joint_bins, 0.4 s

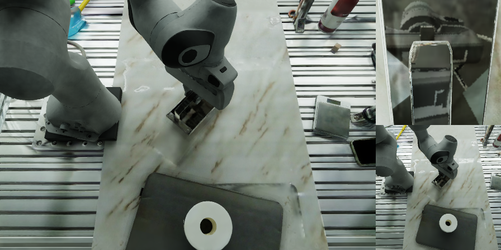R joints 4 1 1 -167 -28 154 28, 288 18 103, -17 -22 -96, 76 -65 2, 17. Camera 279 -318 709, -1 38 -92, 100 0 -1

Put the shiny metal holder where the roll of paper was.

141 146 141 156 144 116 137 42
